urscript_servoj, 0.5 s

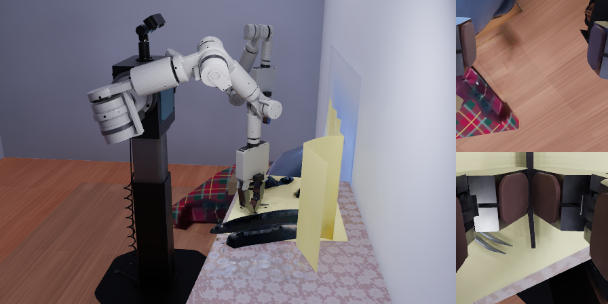R joints 17 96 119 69 -37 47 78, 441 -129 13, -1 0 -100, -62 -78 1, 14. L joints -149 -74 113 -106 -69 148 -23, 443 432 218, -8 -4 -100, -64 -77 8, 102. Camera 523 -1774 866, -10 93 -34, 99 11 0
servoj([0.2881, 1.6688, 2.0701, 1.1978, -0.6394, 0.8155, 1.3645]) # right
rq_move(219) # right
servoj([-2.6023, -1.2844, 1.9653, -1.8451, -1.2045, 2.5792, -0.4083]) # left
rq_move(0) # left

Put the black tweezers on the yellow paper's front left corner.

servoj([0.3788, 1.6756, 2.1354, 1.1601, -0.6075, 0.9382, 1.3535]) # right
rq_move(221) # right
